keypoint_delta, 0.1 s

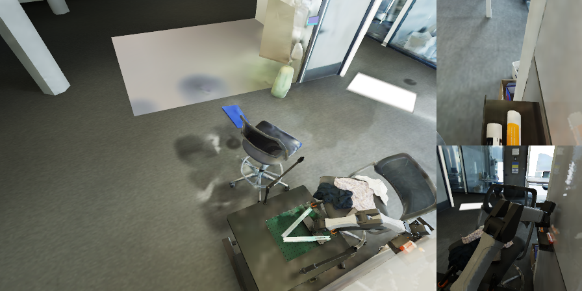R 1340 1510 496, 83 46 30, 38 -9 -92, 38. Camera 1658, 0 76 65, 100 0 0

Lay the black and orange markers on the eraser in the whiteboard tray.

R498520500494506505498507497
